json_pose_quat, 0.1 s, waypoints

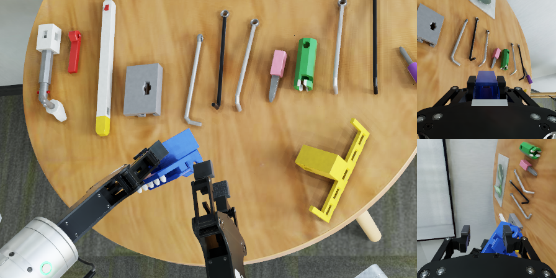R 430 -26 145, 94 29 -20, -18 -7 -98, 41. L 465 59 124, 75 -37 -56, 11 -76 65, 24. Camera 309 -208 715, 28 31 -91, 10 -95 -29
{"right": {"position": [0.430, -0.026, 0.145], "rotation": [0.507, -0.625, 0.455, -0.381], "gripper": 0.041}, "left": {"position": [0.465, 0.059, 0.124], "rotation": [0.294, 0.861, 0.190, 0.368], "gripper": 0.024}}

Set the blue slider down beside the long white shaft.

{"right": {"position": [0.431, -0.027, 0.145], "rotation": [0.506, -0.626, 0.454, -0.382], "gripper": 0.040}, "left": {"position": [0.460, 0.055, 0.127], "rotation": [0.361, 0.809, 0.274, 0.374], "gripper": 0.000}}
